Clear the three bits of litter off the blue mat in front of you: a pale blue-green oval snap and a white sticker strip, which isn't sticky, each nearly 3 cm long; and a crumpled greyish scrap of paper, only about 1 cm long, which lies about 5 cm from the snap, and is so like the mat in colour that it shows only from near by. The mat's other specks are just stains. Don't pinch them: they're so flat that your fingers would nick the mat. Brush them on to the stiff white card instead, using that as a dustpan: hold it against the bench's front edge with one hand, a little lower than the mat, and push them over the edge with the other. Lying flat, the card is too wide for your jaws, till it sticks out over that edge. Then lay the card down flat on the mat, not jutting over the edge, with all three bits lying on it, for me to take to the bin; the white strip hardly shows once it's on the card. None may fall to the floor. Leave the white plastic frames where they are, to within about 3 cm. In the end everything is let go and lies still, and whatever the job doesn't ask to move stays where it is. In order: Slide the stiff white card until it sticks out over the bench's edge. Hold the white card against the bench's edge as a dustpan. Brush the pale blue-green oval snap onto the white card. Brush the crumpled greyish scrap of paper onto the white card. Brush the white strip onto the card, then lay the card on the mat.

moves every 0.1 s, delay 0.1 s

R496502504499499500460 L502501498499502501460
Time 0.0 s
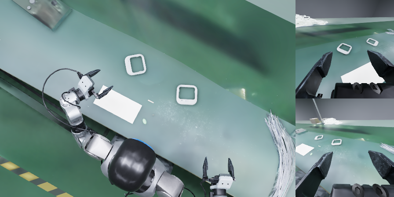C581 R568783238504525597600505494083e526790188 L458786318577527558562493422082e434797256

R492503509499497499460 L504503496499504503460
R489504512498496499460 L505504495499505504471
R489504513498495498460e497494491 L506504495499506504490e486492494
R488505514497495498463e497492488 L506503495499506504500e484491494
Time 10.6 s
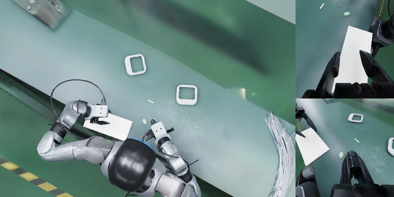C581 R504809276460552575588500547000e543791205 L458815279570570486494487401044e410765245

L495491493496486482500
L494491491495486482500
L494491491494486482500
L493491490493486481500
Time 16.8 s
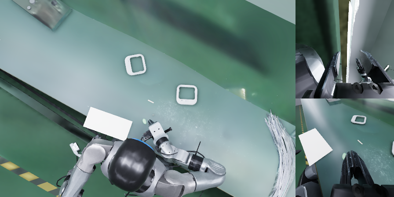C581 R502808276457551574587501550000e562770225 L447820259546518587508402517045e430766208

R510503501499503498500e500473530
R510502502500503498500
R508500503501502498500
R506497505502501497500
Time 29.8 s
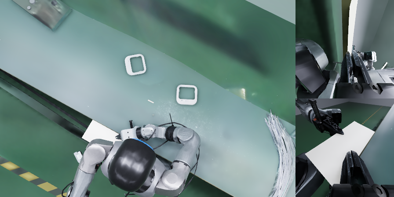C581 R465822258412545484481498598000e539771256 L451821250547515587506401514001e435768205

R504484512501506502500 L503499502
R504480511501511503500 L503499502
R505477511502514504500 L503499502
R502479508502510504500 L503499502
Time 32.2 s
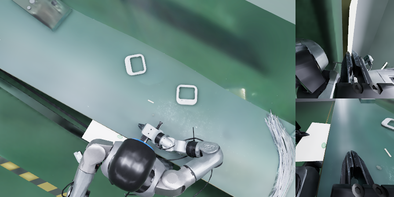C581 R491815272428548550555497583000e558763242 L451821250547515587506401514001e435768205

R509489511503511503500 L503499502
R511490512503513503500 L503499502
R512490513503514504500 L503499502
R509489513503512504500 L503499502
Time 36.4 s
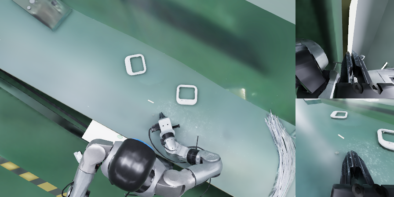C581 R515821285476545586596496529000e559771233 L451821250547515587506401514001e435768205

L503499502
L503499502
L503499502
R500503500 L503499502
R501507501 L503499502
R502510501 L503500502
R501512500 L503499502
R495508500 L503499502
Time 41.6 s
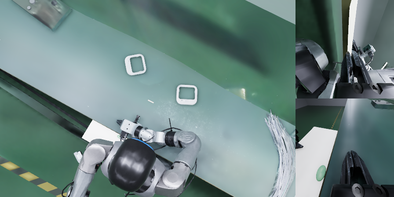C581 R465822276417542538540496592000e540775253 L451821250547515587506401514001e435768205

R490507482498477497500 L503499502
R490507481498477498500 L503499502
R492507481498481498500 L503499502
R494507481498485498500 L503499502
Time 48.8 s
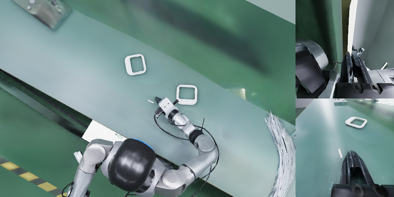C581 R509820303438543566571497570000e555767245 L451821250547515587506401514001e435768205

R506502506 L503499502
R505501505 L503499502
R504500504 L503499502
R503500504 L503500501
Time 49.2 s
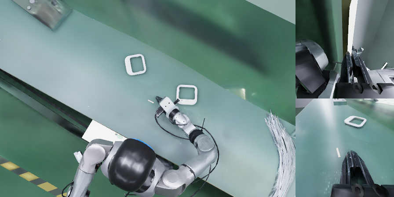C581 R510821304438543566572497570000e554768245 L451821250547515587506401514001e435768205

R502500503 L503499502
R502500502 L503499502
R501499501 L503499502
L503499502
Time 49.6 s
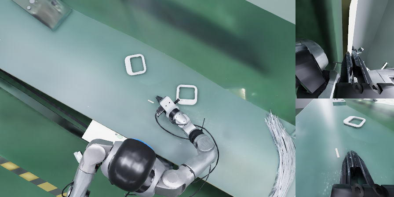C581 R510821304438543566572497569000e554769245 L451821250547515587506401514001e435768205

L503500501
L503499502
L503499501
L503499502
L503499502
L503499502
R500503501 L503499502
R500506502 L503499502
R500509502 L503499502
R500510501 L503499502
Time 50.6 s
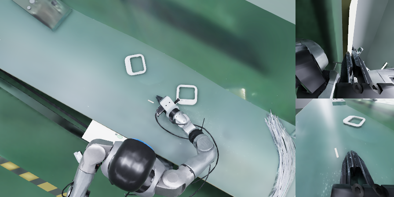C581 R510822305439542567573497569000e554769245 L451821250547515587506401514001e435768205

R495507498 L503499502
R490506494 L503499502
R490507492 L503499501
R486507489 L503499501
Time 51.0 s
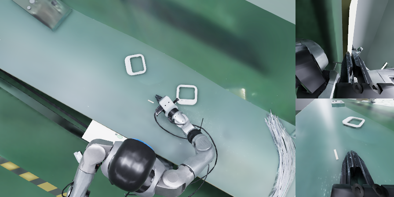C581 R509822305439540568574497568000e552771245 L451821250547515587506401514001e435768205

R484507489 L503499502
R485507489 L503499502
R485507489498500499500 L503499502
R485507488498502498500 L503499502
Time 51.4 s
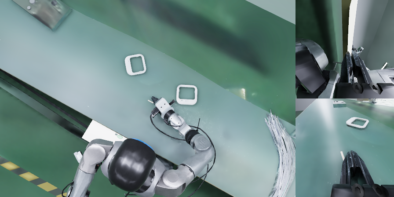C581 R505822304439540569574497567000e552771246 L451821250547515587506401514001e435768205

R486507489 L503499502
R484507488498501498500 L503499501
R483507488498501499500 L503499502
R484507488498501499500 L503499502
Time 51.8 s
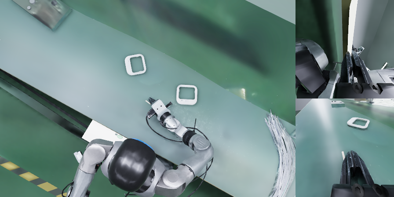C581 R501822302443540572577497563000e551772246 L451821250547515587506401514001e435768205

R484507488 L503500502
R484507488498501498500 L503499502
R485507489 L503499501
R485507488 L503499502
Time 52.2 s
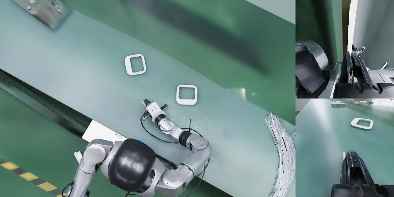C581 R496822300445540573579497561000e550773247 L451821250547515587506401514001e435768205

R484507488498499499500 L503500502
R485507489 L503499502
R484507488 L503499501
R483507488 L503499502
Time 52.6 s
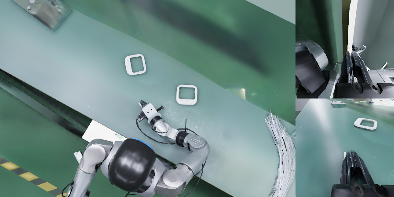C581 R492822299446540574580497560000e548774248 L451821250547515587506401514001e435768205

R485507488 L503499502
R484507488498498498500 L503499502
R483507487498498498500 L503499502
R484507488498498499500 L503499502
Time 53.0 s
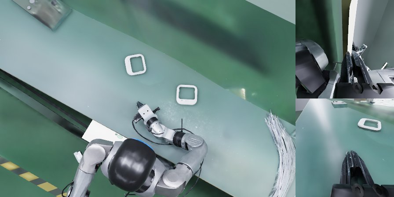C581 R488822298447540574580496560000e546775249 L451821250547515587506401514001e435768205

R484507487498497499500 L503500502
R483507487498496499500 L503499502
R485507488498496498500 L503499501
R484507487498496498500 L503499502
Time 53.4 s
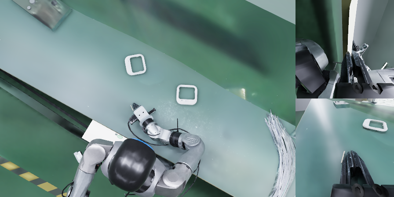C581 R483822296445540574579497561000e543776250 L451821250547515587506401514001e435768205

R483507487498495498500 L503499502
R484507487498495498500 L503499502
R485507487498495499500 L503499502
R484507487499494498500 L503499502
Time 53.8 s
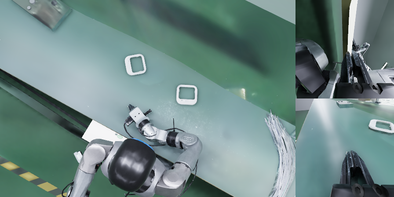C581 R479822294444540572578497563000e541777251 L451821250547515587506401514001e435768205

R485507487499494498500 L503499502
R485507488499493498500 L503499502
R485507488499493498500 L503499502
R485508488498493498500 L503499502
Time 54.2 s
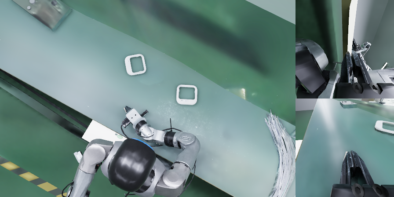C581 R474822292440540569575497566000e539777251 L451821250547515587506401514001e435768205

R485507487498492498500 L503499501
R485507486499491498500 L503500501
R486507487499491498500 L503499502
R486507486499490497500 L503499502
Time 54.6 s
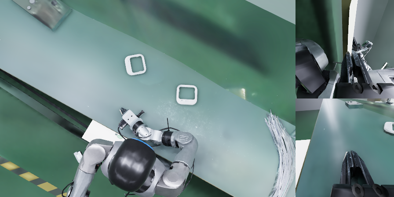C581 R469822290435540565570498571000e537778252 L451821250547515587506401514001e435768205

R485507485499489497500 L503499502
R487508486499490497500 L503499502
R487507486499488498500 L503499502
R486507485499486497500 L503499502
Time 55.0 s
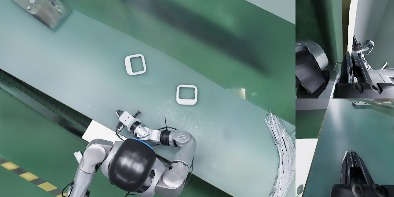C581 R465822288430540559563497577000e535778253 L451821250547515587506401514001e435768205

R487507485499487497500 L503499501
R487508484499486497500 L503499502
R487507483499484498500 L503500502
R489507484499485498500 L503499502
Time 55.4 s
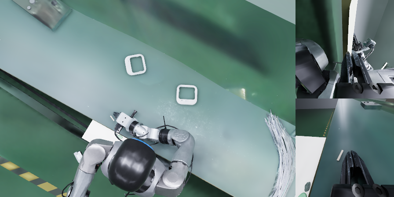C581 R461822285422540549552497585000e534777254 L451821250547515587506401514001e435768205

R489507483499484498500 L503499501
R488507481500482497500 L503499502
R490507483500484497500 L503499502
R492507483500483497500 L503499501
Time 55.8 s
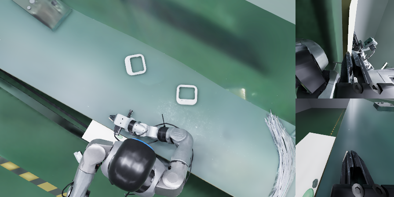C581 R457822281415540534536497593000e532776255 L451821250547515587506401514001e435768205

R491507481499480498500 L503499501
R493508483499484497500 L503499502
R494507483500483497500 L503499502
R495507481500481497500 L503499502
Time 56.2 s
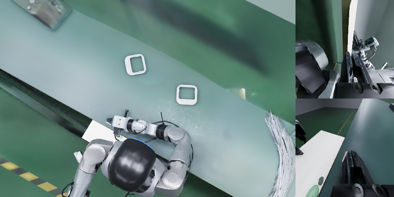C581 R454822277410540518519497598000e530775256 L451821250547515587506401514001e435768205

R496507484500484497500 L503499502
R497507484499489497500 L503499502
R497507482499492497500 L503500501
R496506479500492497500 L503499502
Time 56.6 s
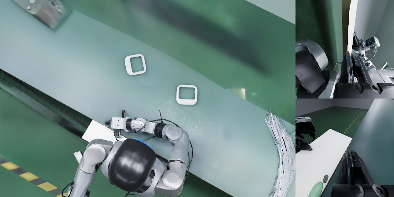C581 R452822274408540505504497600000e528775257 L451821250547515587506401514001e435768205

R497506482500494497500 L503499502
R497506482499495496500 L503499502
R496505481499497496500 L503499502
R495504478499497496500 L503499502
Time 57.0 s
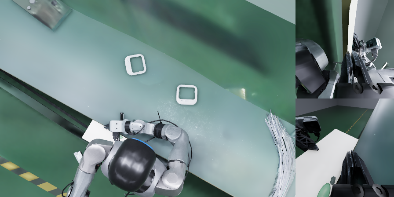C581 R451822269409541501499497600000e528774258 L451821250547515587506401514001e435768205

R496504481499497497500 L503499502
R498504487500497497500 L503499502
R499503493 L503499502
R502499497 L503499502
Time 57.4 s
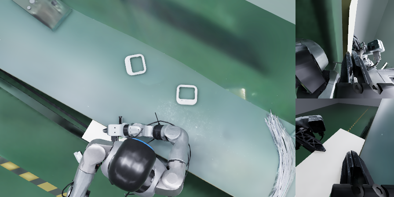C581 R450822265410543499497497600000e528773258 L451821250547515587506401514001e435768205

R504494501 L503499501
R505489503 L503499502
R502489503 L503499502
R504492499498500501500 L503499502
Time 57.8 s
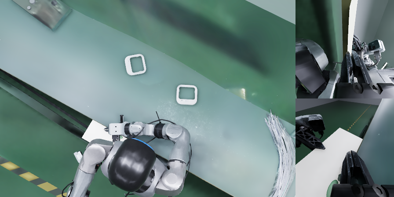C581 R452820267411545499497496600000e529771259 L451821250547515587506401514001e435768205

R507495498498501500500 L503499502
R509495498 L503499502
R508495497499501500500 L503499501
R507496498 L503499502
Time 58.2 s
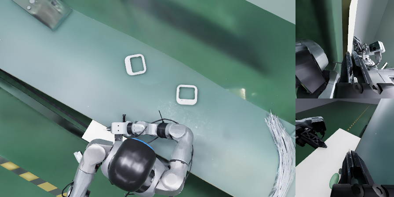C581 R455819267411546499498498600000e532769259 L451821250547515587506401514001e435768205

R507497497499501500500 L503499502
R505498497 L503499502
R504498497499501500500 L503499502
R504497497 L503499501
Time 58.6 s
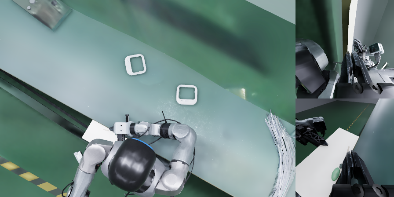C581 R458818267411546500499498600000e534768259 L451821250547515587506401514001e435768205

R505497498499501500500 L503499502
R504498498 L503500502
R503499497499501499500 L503499502
R504499498 L503499501
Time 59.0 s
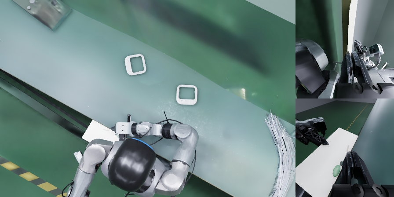C581 R459817267411546502501499600000e536767259 L451821250547515587506401514001e435768205

R505499498 L503499502
R505499498 L503499502
R504499497499500500500 L503499502
R503498497 L503499502
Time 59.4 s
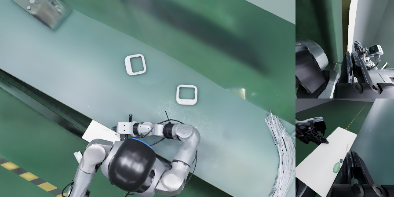C581 R461817268412547503502499600000e538765259 L451821250547515587506401514001e435768205

R503498497499500500500 L503499501
R504498497 L503499501
R503498497 L503499502
R502499498 L503500502
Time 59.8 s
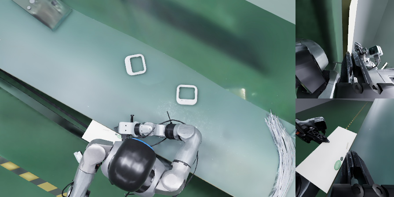C581 R463816267412548503503500600000e539765259 L451821250547515587506401514001e435768205

R499499498 L503499502
R499500498 L503499501
R499500498 L503499502
R499500498 L503499502
R499500498 L503499502
L503499502
L503499501
L503499501
L503499502
L503499502
L503499502
L503499501
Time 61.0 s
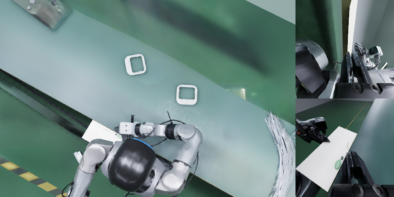C581 R463816267412547502503500600000e539764259 L451821250547515587506401514001e435768205

R505497501500501500534 L502499501
R511494502500502500534 L502499501
R515492502500502500525 L501499500
R515492503500501500506
R514492502 L500499499
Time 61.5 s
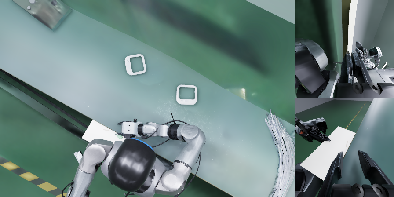C581 R467814268412547504505500600033e542762258 L451821250547515587506401514001e435768205

R515492502500501500500
R515492502 L500498499
R513493502 L499498498
R513494501 L499497498
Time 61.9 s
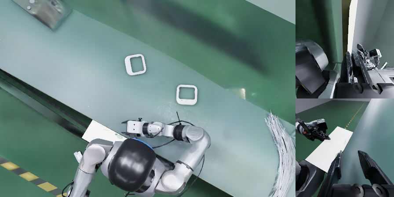C581 R472811269412547505506500600034e546759256 L451821250547515587506401513001e435768205

R515495501500501500500 L499496499
R517495501 L500495499
R516495500 L500494499500500500500
R516495500500501499500 L500494499
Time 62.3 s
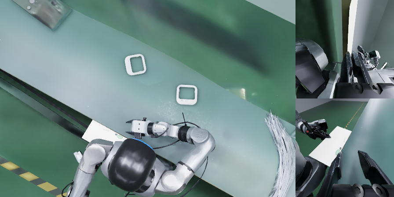C581 R477810269412547506508501600034e550757254 L451821250547515587506401514001e435768205

R517495500 L500494499500500500500
R517495500 L499494499
R515496500 L499493499
R515497500501501500500 L499494499500500500500
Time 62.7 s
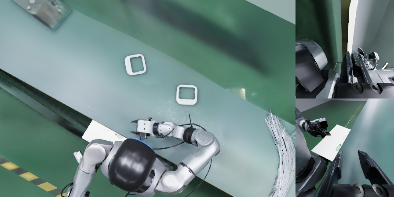C581 R482808269412547507509501600034e553754251 L451820250547516587507401515001e435766205

R516497500 L499494499
R517497500 L499494499
R517497499 L499494499500500500500
R518497499500501499500 L499493499
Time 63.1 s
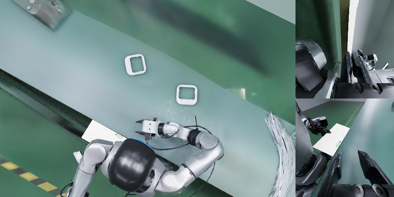C581 R487807269412547509510501600034e556752248 L451819250547517586507402516001e435765204

R519497500 L500493499500499500500
R518497499 L499494499
R515498499500501500500 L499496498499499500500
R516499500 L501497501
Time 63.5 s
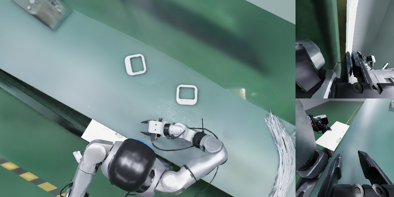C581 R493805268412547509511501599034e559750245 L451817251547517586507402516001e435763204

R517499500 L503497505
R520500500 L504497508
R520500500500502499500 L505497508
R520500500 L505497508
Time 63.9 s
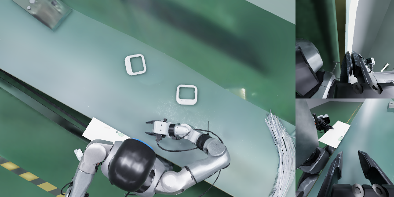C581 R498804268412547510511500599034e561749242 L452817253548518586507402516001e435763204

R520500499 L505497509
R520501499499502499500 L505497509
R517501499 L504497507
R511502500 L505497509
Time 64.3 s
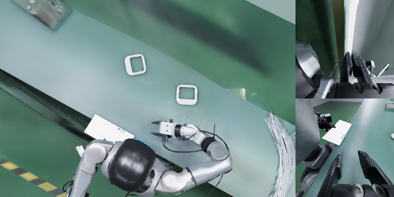C581 R504803268412547511512500599034e563748238 L454816256548518586508402517001e435763204

R506502500 L506498512
R505502501 L508498514
R504502501 L508498515
R504502501 L508497515
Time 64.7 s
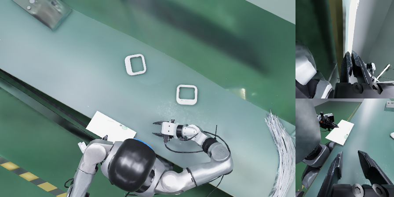C581 R505803267412547511512500599034e563748238 L457816260548519586508402517001e436764204

R504502501 L507497513
R503502501 L507498513
R502501501 L508499513
L508499515
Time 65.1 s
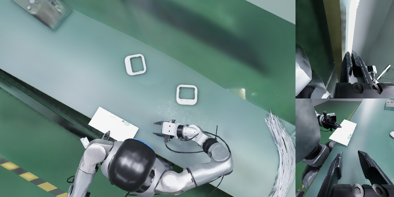C581 R506804268413547511513501599034e563748237 L459817265548519586508402518001e436766204

L508498515
L508498515
L505498510
L506499511
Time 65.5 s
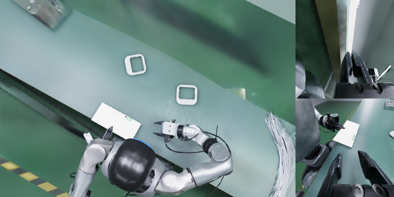C581 R506804268413547512514501599034e563748237 L462817270548519586508402518001e436769205

L506500512
L508500515
L505499510
L505501509
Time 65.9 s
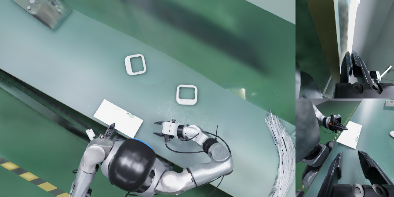C581 R506804268413547512514501599034e563748237 L464818274548520586508402518001e436772206

L505503509
L504503507
L502501502
hold
